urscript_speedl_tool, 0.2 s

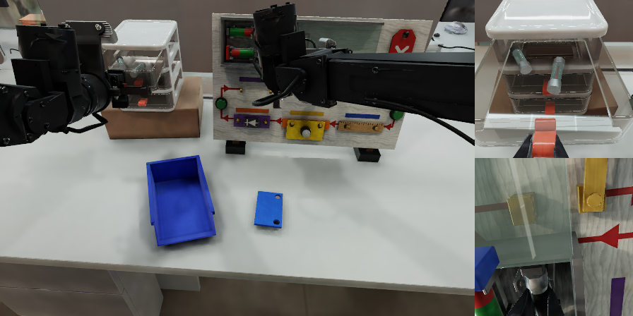R 82 247 586, 8 26 96, -1 97 -26, 11. L -218 264 493, 3 33 94, 100 0 -3, 16. Camera 483, 1 67 74, 100 -1 0

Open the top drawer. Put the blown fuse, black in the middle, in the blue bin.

speedl(in_tool([0.000, 0.000, 0.000, 0.00, 0.00, 0.00]), a=5) # right
rq_move(250) # right
speedl(in_tool([-0.008, 0.001, -0.030, 0.00, 0.00, 0.00]), a=5) # left
rq_move(237) # left
